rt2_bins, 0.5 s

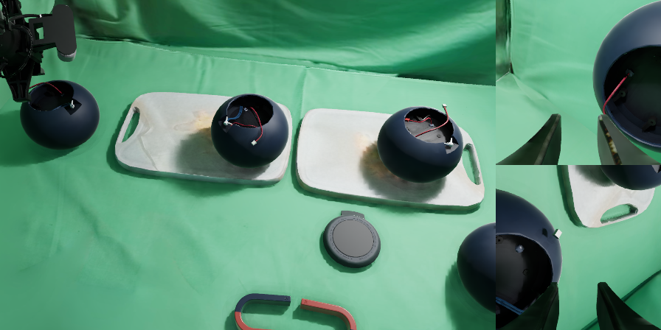R 353 -313 151, 58 -3 -81, 81 -6 58, 25. L 514 481 153, 54 19 -82, -77 -27 -57, 24. Camera 18 17 615, 59 11 -80, 18 -98 0

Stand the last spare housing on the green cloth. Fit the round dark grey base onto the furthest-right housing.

0 126 162 123 152 144 99 192 126 74 136 128 128 103 192
